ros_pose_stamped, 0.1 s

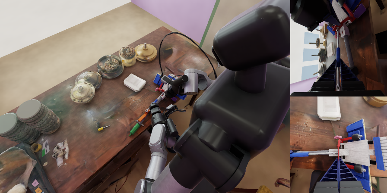R 325 -122 73, 51 -4 -86, 9 -99 11, 3. L 331 11 77, 68 -58 -46, -53 5 -85, 12. Camera 49 386 910, 37 -39 -85, -72 -69 0
right_pose: {position: {x: 0.3254, y: -0.1218, z: 0.0727}, orientation: {x: 0.963, y: 0.060, z: 0.261, w: 0.040}}
right_gripper: {position: 0.0034}
left_pose: {position: {x: 0.3314, y: 0.0112, z: 0.0773}, orientation: {x: -0.472, y: 0.712, z: -0.500, w: 0.143}}
left_gripper: {position: 0.0123}

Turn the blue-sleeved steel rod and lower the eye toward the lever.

right_pose: {position: {x: 0.3253, y: -0.1212, z: 0.0729}, orientation: {x: 0.962, y: 0.061, z: 0.262, w: 0.039}}
right_gripper: {position: 0.0000}
left_pose: {position: {x: 0.3322, y: 0.0053, z: 0.0775}, orientation: {x: -0.471, y: 0.711, z: -0.501, w: 0.143}}
left_gripper: {position: 0.0000}
